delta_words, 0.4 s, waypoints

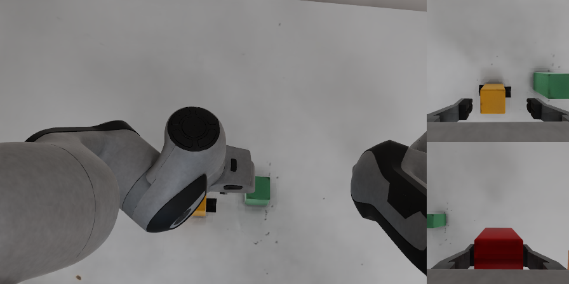R 324 729 215, 0 100 0, 100 0 -5, 48. L -26 814 238, 0 100 1, 100 0 -5, 77. Camera 898, 0 93 38, 100 0 0

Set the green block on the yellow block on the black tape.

R right 0 tipaway 0 close 44 L right 116 up 23 away 11 tipaway 0 open 1
